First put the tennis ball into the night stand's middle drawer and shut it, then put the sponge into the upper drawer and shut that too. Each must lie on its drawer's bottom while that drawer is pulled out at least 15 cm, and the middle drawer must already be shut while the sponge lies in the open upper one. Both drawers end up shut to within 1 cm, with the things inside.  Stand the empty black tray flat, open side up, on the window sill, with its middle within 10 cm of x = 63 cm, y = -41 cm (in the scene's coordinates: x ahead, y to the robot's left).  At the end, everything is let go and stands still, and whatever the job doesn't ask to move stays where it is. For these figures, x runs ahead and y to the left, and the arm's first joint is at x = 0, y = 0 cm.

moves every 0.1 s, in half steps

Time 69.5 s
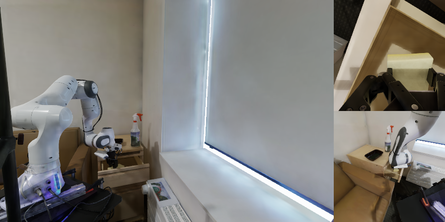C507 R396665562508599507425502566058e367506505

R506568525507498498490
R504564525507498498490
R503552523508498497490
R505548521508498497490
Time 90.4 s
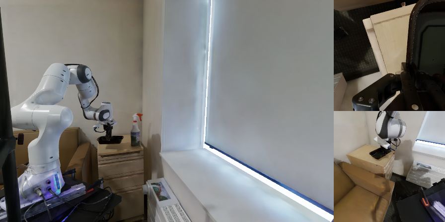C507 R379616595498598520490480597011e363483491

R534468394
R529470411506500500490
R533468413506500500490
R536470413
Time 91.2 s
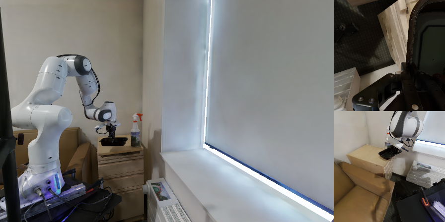C507 R393613574499598519494481598011e369473480

R544476415506498500490
R535476428507498498490
R539476427507498498490
R540478425507498498490
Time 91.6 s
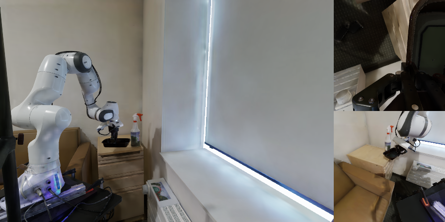C507 R400613565498598519496480598011e372469476

R549478419507498498490
R539480432506498497490
R542478429506498497490
R542478429506498497490
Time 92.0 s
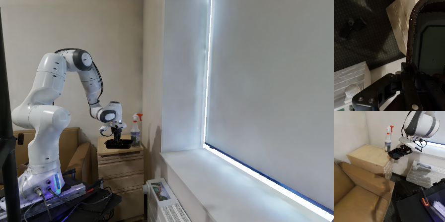C507 R408612557498598519498481598011e375467472

R549480422506500497490
R539480432507498496490
R542480432507498496490
R543480428507498496490
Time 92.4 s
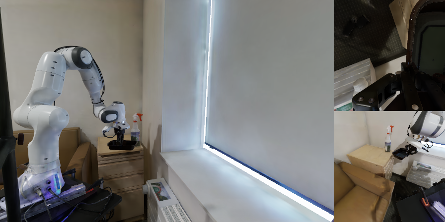C507 R417612547498598520500480598011e378465468

R551480422505498494490
R541480434505498494490
R543480434505498494490
R545482432504498496490
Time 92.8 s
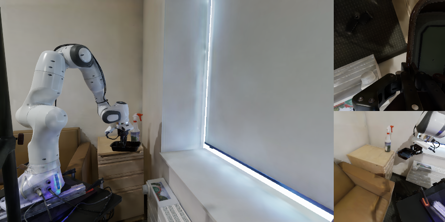C507 R424611540498598521501479598011e380464464

R553482426503498494490
R542484435503498494490
R543482434
R548482432503498497490
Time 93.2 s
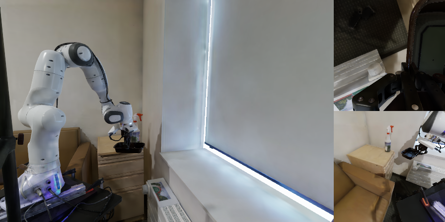C507 R434611531499598521502479598011e383463461

R556482426
R543484436503498497490
R546484436501498499490
R549484439501500499490
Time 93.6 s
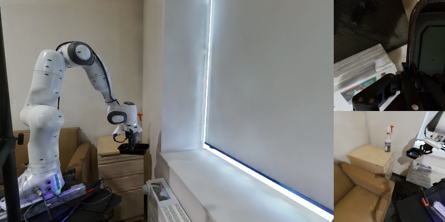C507 R444610522500598521504479598011e386463458

R558484436
R547484451
R554484455501498499490
R560486457
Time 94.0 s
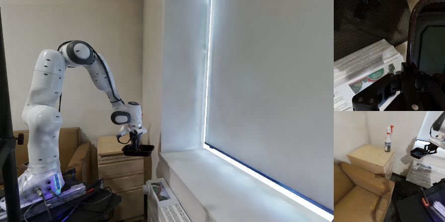C507 R453610515501598521506478597011e388463456

R571488454501498499490
R558492462
R565498463501498499490
R571502468499498499490
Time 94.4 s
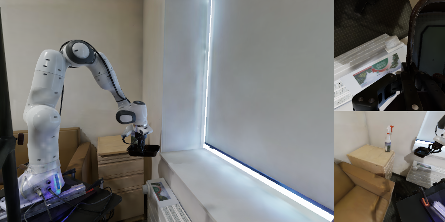C507 R463608509502597523508477597011e391463455

R583504468499500499490
R569504474
R574506477
R579508481499498499490
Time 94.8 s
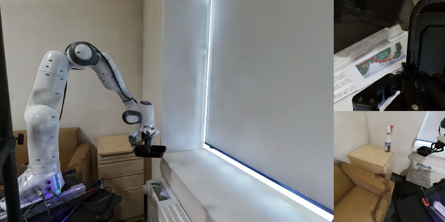C507 R474608506502597523511477597011e396465455

R589506482
R575508485497498500490
R578508491497498500490e539530520
R583510499497498500490
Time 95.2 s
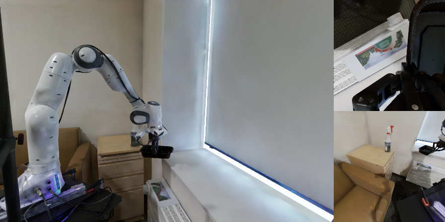C507 R484608504502597523512477596011e401468457

R594510506499500499490
R575510508
R578512510
R582512515499500499490
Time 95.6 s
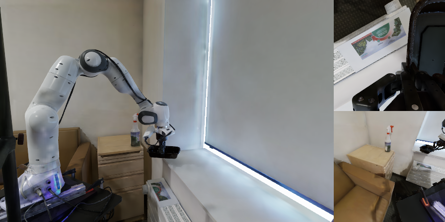C507 R497608505503597523513477596011e407474460

R595512516
R578510510
R584512510497502500490
R587514510
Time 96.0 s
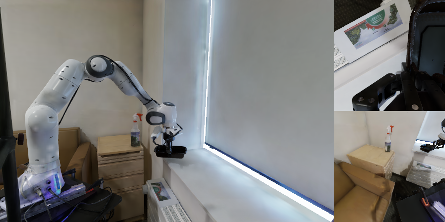C507 R508608508503597523514476596011e412480463

R598512513497504500490
R582512509
R581522508497506500490
R574528506496506502490
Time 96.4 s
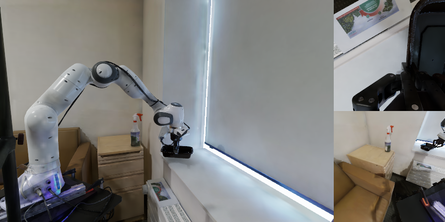C507 R519610510504597524515476596011e418487465

R570530508496504502490
R561528505
R552528503
R541528500
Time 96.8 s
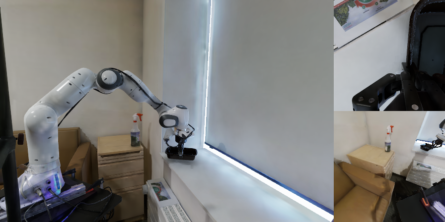C507 R525613512503597523516477596011e423494466

R534526499
R528524496
R525520496
R523518497
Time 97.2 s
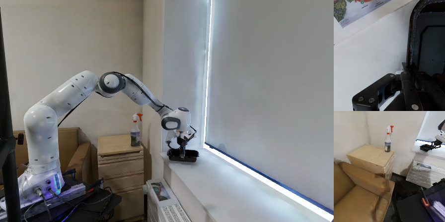C507 R529617513503597522515477596011e425499467

R523516497
R521514495
R517510494
R514506494
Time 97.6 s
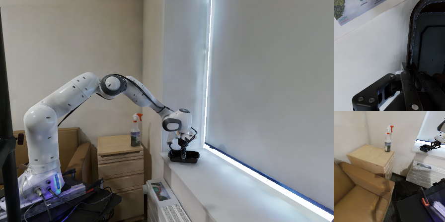C507 R530619513503597522515478596011e426501468

R511502494
R510502493
R510502493
R508502491
